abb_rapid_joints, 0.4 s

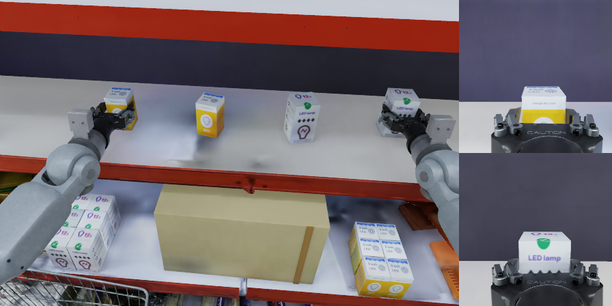R joints 13 31 -25 73 76 -19 15, 804 -471 420, 99 -10 -8, -10 -100 0, 72. L joints -19 -43 34 -77 -80 18 -22, 831 283 412, 99 -10 -8, -10 -100 0, 66. Camera 2 11 913, 77 -3 -63, -2 -100 2
T_ROB_R: MoveAbsJ [13.5,31.4,-25.2,73.4,76.0,-18.8,14.8], vmax, fine, tool0;
T_ROB_R: g_MoveTo 72.3;
T_ROB_L: MoveAbsJ [-19.2,-42.6,34.0,-77.3,-79.8,17.6,-21.7], vmax, fine, tool0;
T_ROB_L: g_MoveTo 65.6;

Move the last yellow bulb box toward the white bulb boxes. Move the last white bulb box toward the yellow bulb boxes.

T_ROB_R: MoveAbsJ [13.5,31.4,-25.2,73.3,75.9,-18.8,14.6], vmax, fine, tool0;
T_ROB_R: g_MoveTo 55.5;
T_ROB_L: MoveAbsJ [-19.2,-42.7,33.9,-77.3,-79.7,17.4,-21.9], vmax, fine, tool0;
T_ROB_L: g_MoveTo 48.0;
